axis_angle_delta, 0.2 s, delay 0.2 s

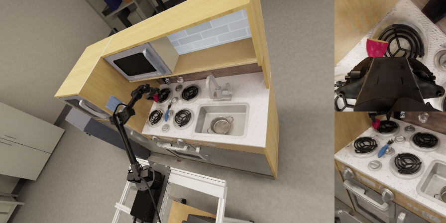R 480 186 147, 37 22 -90, 66 -75 9, 50. Camera -13 -501 791, 40 60 -69, 28 -80 -53

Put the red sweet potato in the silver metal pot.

position: 0.2 1.6 -0.7; rotation: -0.03 0.07 1.00 1.5; gripper: 5.1
